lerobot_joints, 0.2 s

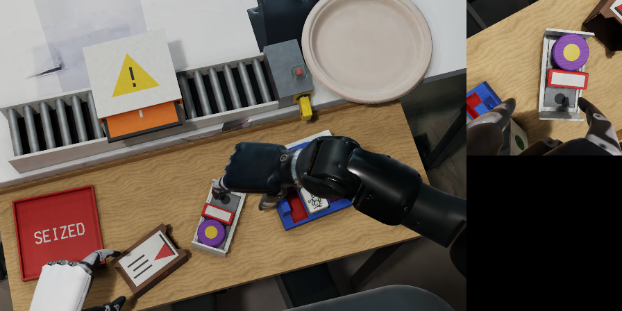R joints -50 -23 49 11 -34 -7 38, 407 15 10, -18 18 -97, 39 92 9, 62, tips -18 72 179, -18 150 188, -23 86 125, -40 84 125, -57 84 117. L joints -15 65 -58 -22 7 9 31, 319 211 49, 21 -79 -58, 90 -7 42, 61, tips 21 84 170, 21 163 175, 26 105 118, 46 107 114, 62 108 107. Camera 123 74 1121, 31 -5 -95, -17 -99 0
{"right_j1.pos": -50.4, "right_j2.pos": -23.3, "right_j3.pos": 48.9, "right_j4.pos": 10.9, "right_j5.pos": -33.7, "right_j6.pos": -6.9, "right_j7.pos": 37.7, "right_grip.pos": 69, "right_thumb_x.pos": -17.6, "right_thumb_y.pos": 72.2, "right_thumb_z.pos": 178.9, "right_index_x.pos": -17.9, "right_index_y.pos": 150.3, "right_index_z.pos": 187.5, "right_middle_x.pos": -22.5, "right_middle_y.pos": 86.5, "right_middle_z.pos": 124.8, "right_ring_x.pos": -39.6, "right_ring_y.pos": 83.6, "right_ring_z.pos": 124.8, "right_little_x.pos": -57.4, "right_little_y.pos": 84.0, "right_little_z.pos": 116.7, "left_j1.pos": -14.6, "left_j2.pos": 65.3, "left_j3.pos": -57.6, "left_j4.pos": -22.0, "left_j5.pos": 7.5, "left_j6.pos": 9.3, "left_j7.pos": 31.1, "left_grip.pos": 64, "left_thumb_x.pos": 21.1, "left_thumb_y.pos": 84.2, "left_thumb_z.pos": 170.4, "left_index_x.pos": 21.4, "left_index_y.pos": 163.3, "left_index_z.pos": 174.8, "left_middle_x.pos": 25.9, "left_middle_y.pos": 104.8, "left_middle_z.pos": 118.4, "left_ring_x.pos": 46.4, "left_ring_y.pos": 106.9, "left_ring_z.pos": 113.9, "left_little_x.pos": 61.7, "left_little_y.pos": 108.2, "left_little_z.pos": 107.4}

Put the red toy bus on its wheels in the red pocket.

{"right_j1.pos": -52.4, "right_j2.pos": -20.2, "right_j3.pos": 48.0, "right_j4.pos": 17.1, "right_j5.pos": -29.6, "right_j6.pos": -6.9, "right_j7.pos": 39.6, "right_grip.pos": 75, "right_thumb_x.pos": -17.4, "right_thumb_y.pos": 72.7, "right_thumb_z.pos": 178.9, "right_index_x.pos": -17.9, "right_index_y.pos": 149.9, "right_index_z.pos": 187.6, "right_middle_x.pos": -22.5, "right_middle_y.pos": 86.5, "right_middle_z.pos": 124.8, "right_ring_x.pos": -39.6, "right_ring_y.pos": 83.6, "right_ring_z.pos": 124.8, "right_little_x.pos": -57.4, "right_little_y.pos": 84.0, "right_little_z.pos": 116.7, "left_j1.pos": -14.6, "left_j2.pos": 65.3, "left_j3.pos": -57.6, "left_j4.pos": -22.0, "left_j5.pos": 7.5, "left_j6.pos": 9.3, "left_j7.pos": 31.1, "left_grip.pos": 70, "left_thumb_x.pos": 21.1, "left_thumb_y.pos": 84.6, "left_thumb_z.pos": 170.4, "left_index_x.pos": 21.4, "left_index_y.pos": 162.7, "left_index_z.pos": 174.9, "left_middle_x.pos": 25.9, "left_middle_y.pos": 104.8, "left_middle_z.pos": 118.4, "left_ring_x.pos": 46.4, "left_ring_y.pos": 106.9, "left_ring_z.pos": 113.9, "left_little_x.pos": 61.7, "left_little_y.pos": 108.2, "left_little_z.pos": 107.4}
